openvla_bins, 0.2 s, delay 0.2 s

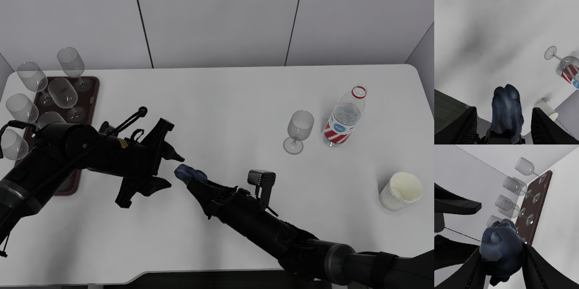R -33 76 694, -79 -47 40, 39 11 91, 28. L -86 46 679, 51 21 83, 50 -86 -9, 45. Camera 866, 0 -47 -88

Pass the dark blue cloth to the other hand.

128 128 128 128 128 128 0 127 127 126 128 128 128 117
